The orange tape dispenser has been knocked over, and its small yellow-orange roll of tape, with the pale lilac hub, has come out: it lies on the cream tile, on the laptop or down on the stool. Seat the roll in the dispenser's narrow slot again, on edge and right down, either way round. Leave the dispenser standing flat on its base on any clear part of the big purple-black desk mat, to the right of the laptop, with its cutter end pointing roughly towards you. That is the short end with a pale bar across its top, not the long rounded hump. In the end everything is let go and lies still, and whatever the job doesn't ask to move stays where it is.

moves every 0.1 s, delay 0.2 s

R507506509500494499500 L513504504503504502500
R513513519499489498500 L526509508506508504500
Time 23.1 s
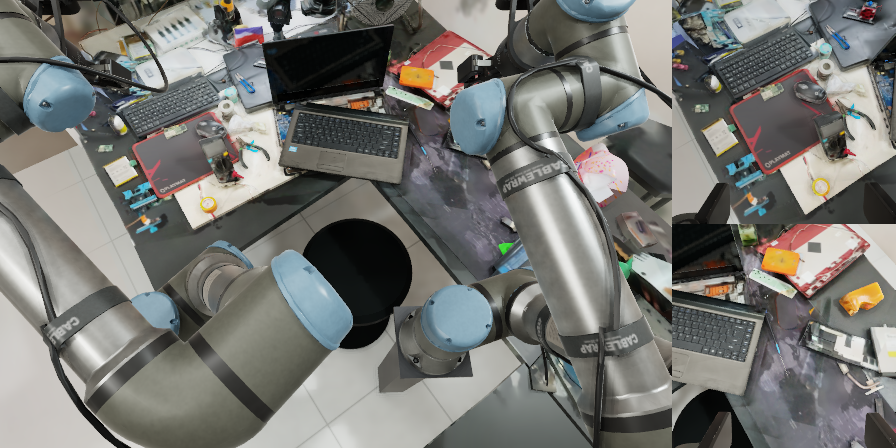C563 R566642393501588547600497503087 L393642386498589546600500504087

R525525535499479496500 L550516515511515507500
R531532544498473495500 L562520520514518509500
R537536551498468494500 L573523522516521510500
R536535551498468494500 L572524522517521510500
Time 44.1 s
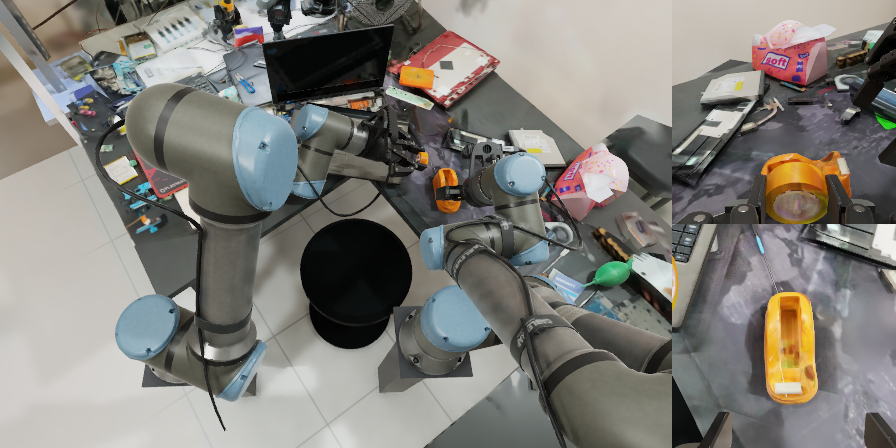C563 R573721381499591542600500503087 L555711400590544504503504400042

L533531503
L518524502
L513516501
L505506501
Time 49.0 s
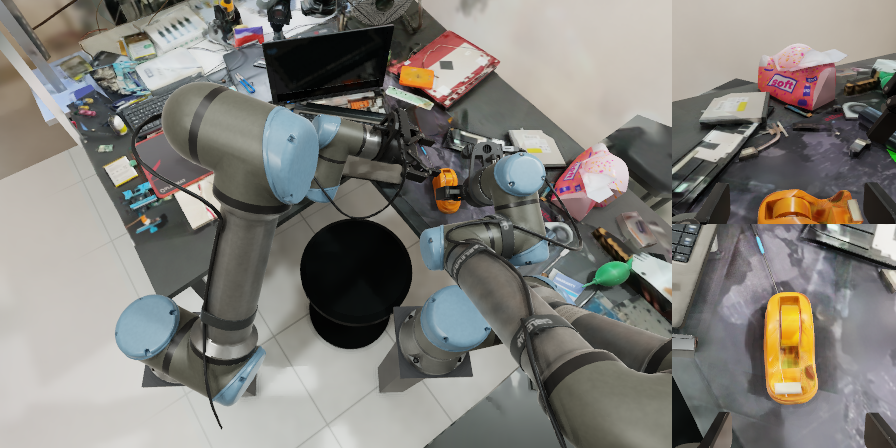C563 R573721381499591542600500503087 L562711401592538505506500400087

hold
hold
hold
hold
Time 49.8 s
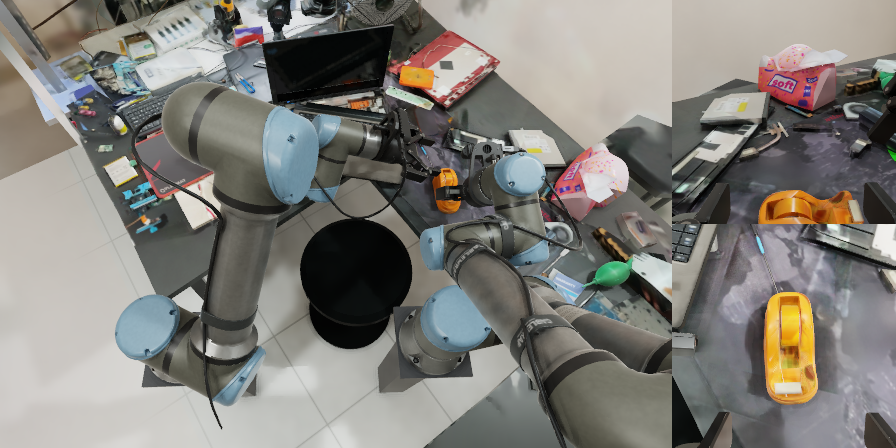C563 R573721381499591542600500503087 L562710401592538505506500400087

hold
hold
hold
hold
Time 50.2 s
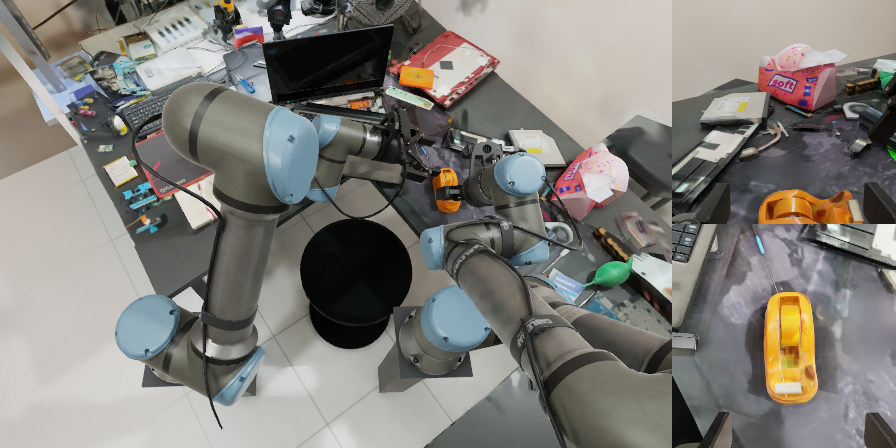C563 R573721381499591542600500503087 L562711401592538505506500400087

done
